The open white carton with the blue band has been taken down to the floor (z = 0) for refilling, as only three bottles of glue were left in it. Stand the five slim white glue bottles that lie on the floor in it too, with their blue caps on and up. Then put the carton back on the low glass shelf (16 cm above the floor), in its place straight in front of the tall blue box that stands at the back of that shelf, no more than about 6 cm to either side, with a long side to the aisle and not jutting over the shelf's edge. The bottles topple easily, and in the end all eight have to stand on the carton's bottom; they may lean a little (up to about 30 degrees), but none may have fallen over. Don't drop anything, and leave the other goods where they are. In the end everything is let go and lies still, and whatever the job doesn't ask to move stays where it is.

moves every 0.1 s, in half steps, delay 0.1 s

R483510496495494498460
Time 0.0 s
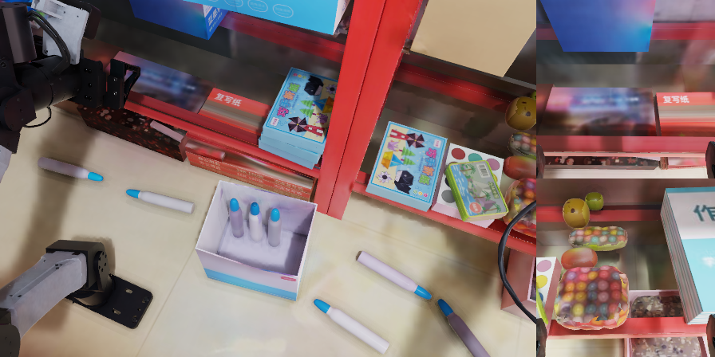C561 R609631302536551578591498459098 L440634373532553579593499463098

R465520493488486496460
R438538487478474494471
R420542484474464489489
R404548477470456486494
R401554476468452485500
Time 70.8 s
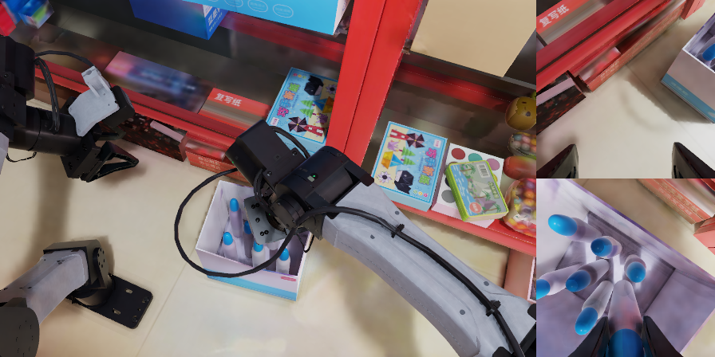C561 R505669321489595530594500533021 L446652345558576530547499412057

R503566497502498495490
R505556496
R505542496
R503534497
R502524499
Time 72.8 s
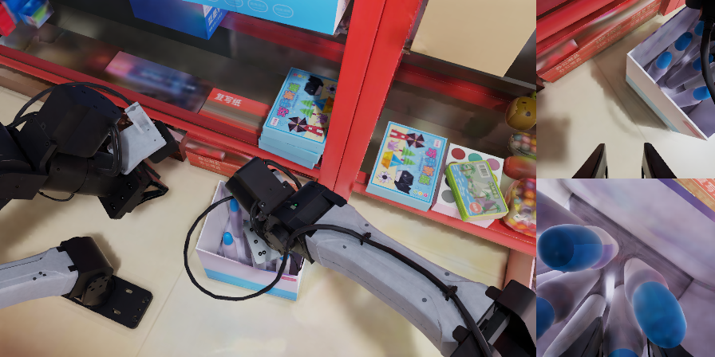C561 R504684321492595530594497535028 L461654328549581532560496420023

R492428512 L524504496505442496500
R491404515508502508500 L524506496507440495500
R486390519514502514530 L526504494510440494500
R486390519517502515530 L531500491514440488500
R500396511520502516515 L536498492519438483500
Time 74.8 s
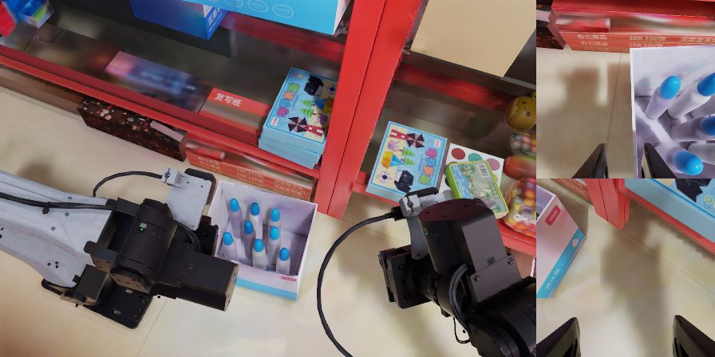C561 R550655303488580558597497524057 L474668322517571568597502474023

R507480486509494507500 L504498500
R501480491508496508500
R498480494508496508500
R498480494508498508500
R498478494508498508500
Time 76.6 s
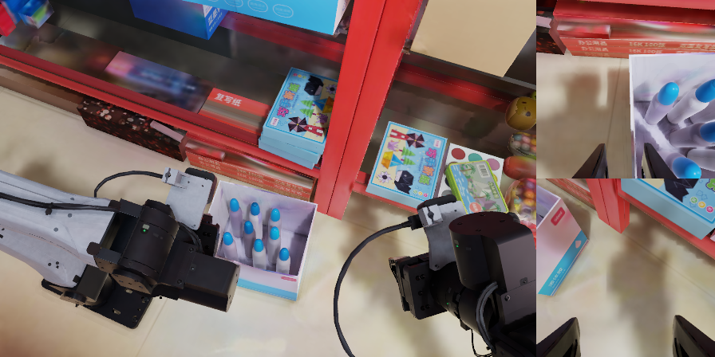C561 R551652301484578561596499526057 L475667323517570569597502475023

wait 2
L508512508
L517526515
L509540522
L494552528501504513500
L489548526502504514500
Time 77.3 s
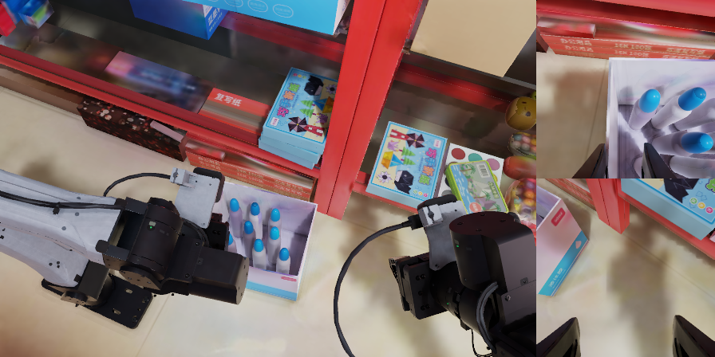C561 R551652301484578561596499526057 L480671324520570568597495476023

L486542523502506514500
L482546518501504517500
L478550514497502519500
L474550506495502519500
L473550503493500520500
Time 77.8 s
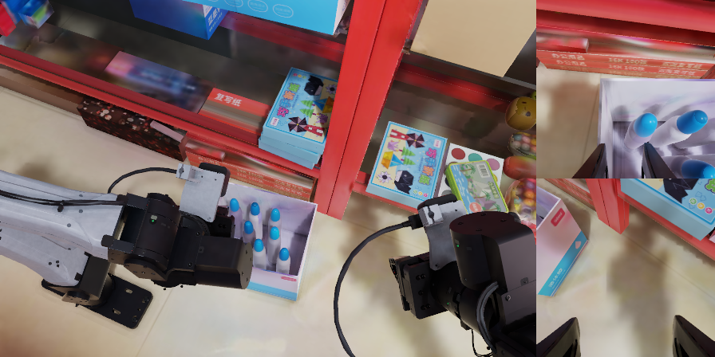C561 R551652301484577561597499526057 L482671328524566572596494474023

L472550501491500521500
L471550499491500521500
L471550499491500521500
L471550499491500519500
L471550499491500519495
L471548499491500519495
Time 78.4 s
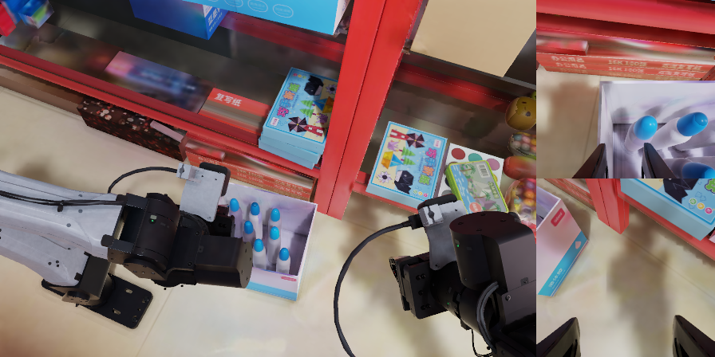C561 R551652301484577561597499526057 L481671329524565572596494473021

L473550498489500520480
L474550495489500520482
L481538495492500516500
L482526499495500513500
L482520499493500509500
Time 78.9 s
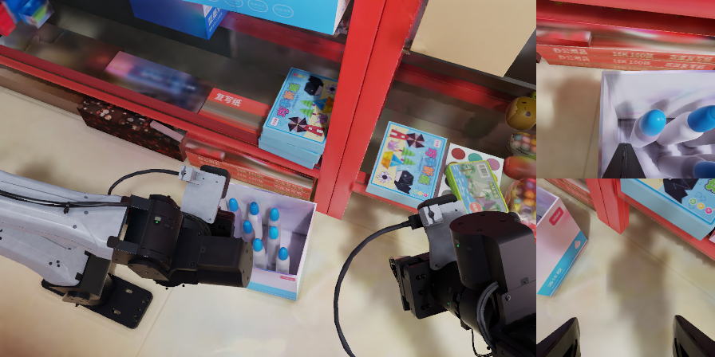C561 R551652301484577561597499526057 L480675328521568570597497474000

L484514498494500507500
L490500498496502502500
L493488499498502496500
L494478500
L494470502500500496500
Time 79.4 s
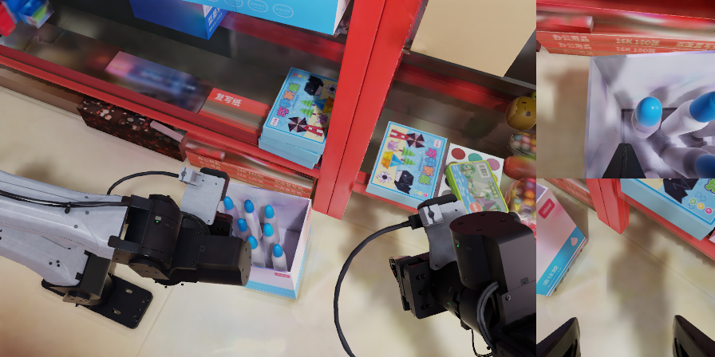C561 R551652301484577561597499526057 L479677327520572567597497474000

L495466504
L502460504503500492500
L508458503502500490500
L509458505504500490500
L507462506504500490500
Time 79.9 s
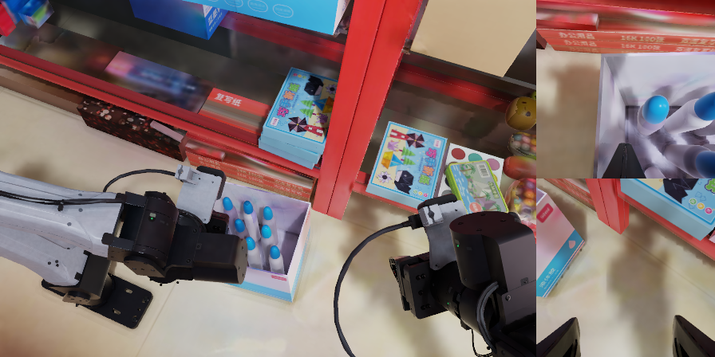C561 R551652301484577561597499526057 L478675327519573566597498474000

L505466507505500491500
L505468507506500493500
L505470507506500493500
L505470507506500493500
L505468507506500493500
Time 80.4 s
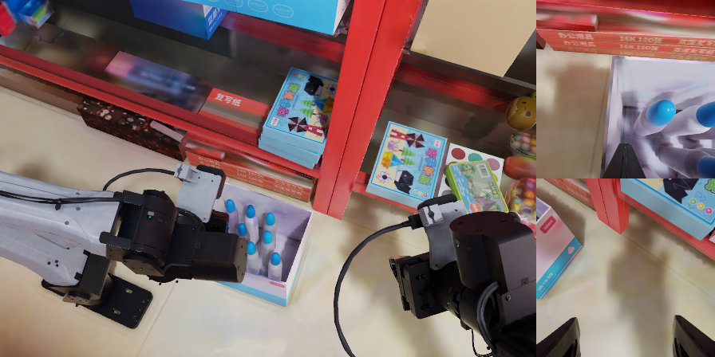C561 R551652301484577561597499526057 L478675327519573566597498474000

L508470508505500491500
L509476507505500491500
L509482505506500493500
L506490504505500496500
L503494503
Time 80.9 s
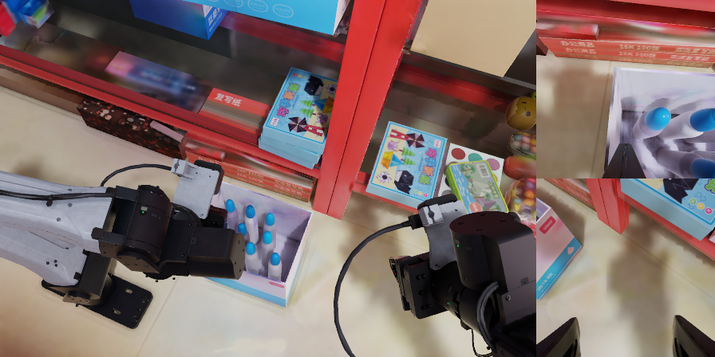C561 R551652301484577561597499526057 L478672328521572567596496474000

L503496501
hold
hold
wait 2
L502494499
L502486499
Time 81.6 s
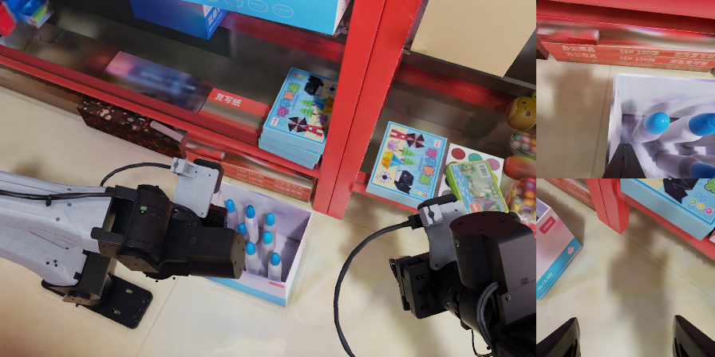C561 R551652301484577561597499526057 L478671328521571568596496474000

L497480499501504502500
L492480501500508506500
L484488502501512508500
L482494503501512508500
L478502505502512510532
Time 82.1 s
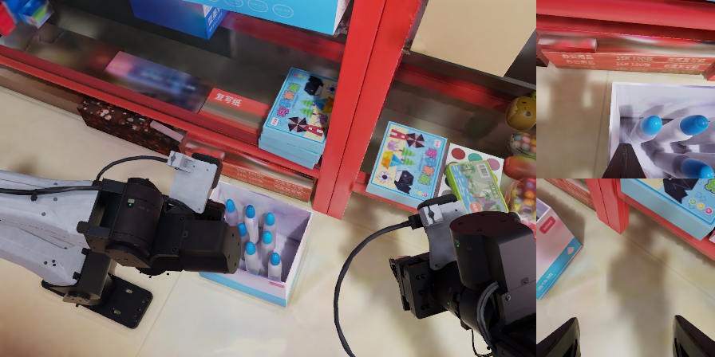C561 R551652301484577561597499526057 L478666328525570567595495469000

L478512505501510513532
L480518504501506513519
L484524502499504513500
L485526500498502512500
L485528500498500512500
